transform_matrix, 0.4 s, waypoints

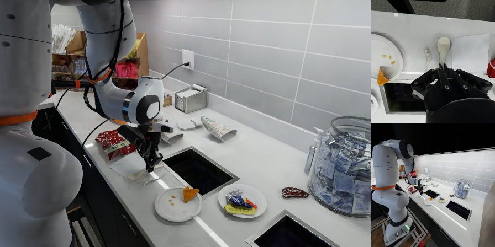R 352 273 24, -10 0 -100, -10 99 1, 11. Camera 57 -417 574, 50 75 -44, 83 -55 0
matrix: -0.990 -0.100 -0.096 0.352 -0.100 0.995 -0.003 0.273 0.096 0.007 -0.995 0.024; gripper: 0.011

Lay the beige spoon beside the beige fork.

matrix: -0.992 -0.088 -0.088 0.356 -0.088 0.996 -0.008 0.273 0.088 0.000 -0.996 0.018; gripper: 0.000
